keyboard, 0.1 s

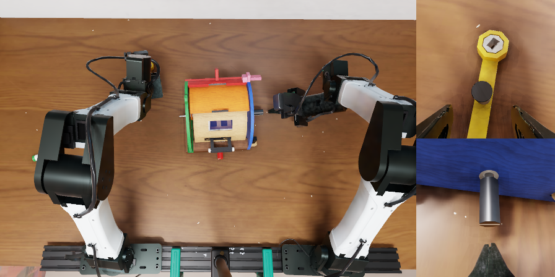R 189 748 336, -77 62 12, -5 -25 97, 0. L -190 753 439, -10 73 67, 99 1 14, 45. Camera 786, 0 95 32, 100 0 0

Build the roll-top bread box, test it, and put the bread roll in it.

L> f2 w2 x1
